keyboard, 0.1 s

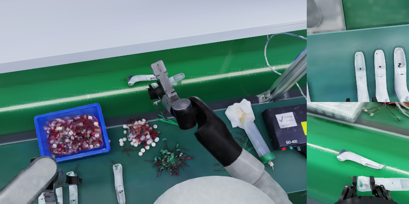R 7 980 467, -34 64 69, 89 -2 46, 27. L -284 995 109, 0 100 1, -100 0 -10, 46. Camera 1073, 0 93 38, 100 0 0

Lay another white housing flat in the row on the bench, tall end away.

R> s18 i2 q7 l1 x27 L> d8 r10 w24 i4 e7
